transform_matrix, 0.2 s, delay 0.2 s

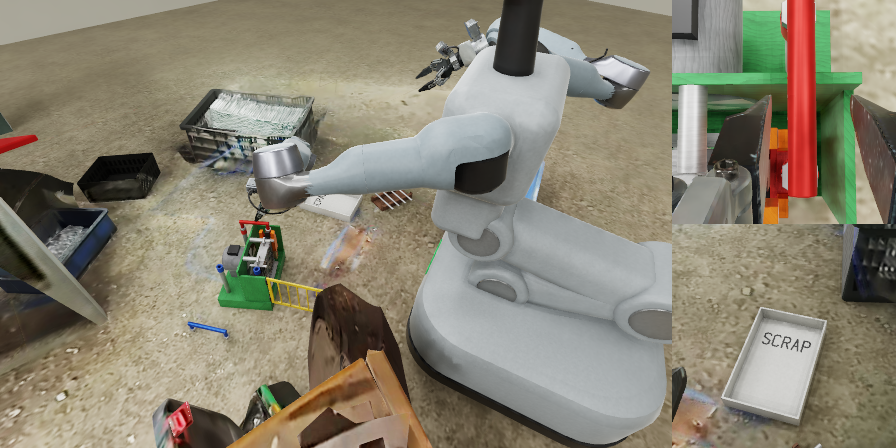R 303 -437 543, 74 33 -58, 42 -91 1, 101. L 611 142 255, 46 19 -86, 40 -92 1, 32. Camera -36 773 1090, 34 -62 -71, -88 -48 0
right matrix: 0.523 0.415 0.745 0.303 0.249 -0.910 0.333 -0.437 0.816 0.011 -0.579 0.543; gripper: 0.101
left matrix: 0.792 0.396 0.464 0.611 0.346 -0.918 0.193 0.142 0.503 0.008 -0.864 0.255; gripper: 0.032

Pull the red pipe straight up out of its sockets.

left matrix: 0.793 0.398 0.461 0.622 0.345 -0.918 0.197 0.149 0.501 0.003 -0.865 0.231
